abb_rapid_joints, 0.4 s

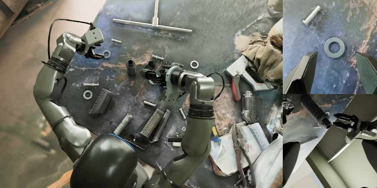R joints -127 -34 88 55 -61 -78 -33, 316 55 182, 0 75 -66, -61 52 59, 82. L joints -66 84 -47 28 -41 39 -64, 332 293 49, 43 -36 -82, -63 -78 1, 49. Camera 97 -35 857, 20 12 -97, 51 -86 0
T_ROB_R: MoveAbsJ [-127.3,-34.0,87.5,55.2,-61.5,-78.4,-33.2], vmax, fine, tool0;
T_ROB_R: g_MoveTo 81.8;
T_ROB_L: MoveAbsJ [-66.1,83.5,-47.0,28.2,-41.2,38.8,-63.6], vmax, fine, tool0;
T_ROB_L: g_MoveTo 49.3;

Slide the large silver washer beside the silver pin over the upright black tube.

T_ROB_L: MoveAbsJ [-66.2,83.9,-47.4,28.2,-40.8,38.9,-63.6], vmax, fine, tool0;
T_ROB_L: g_MoveTo 49.6;
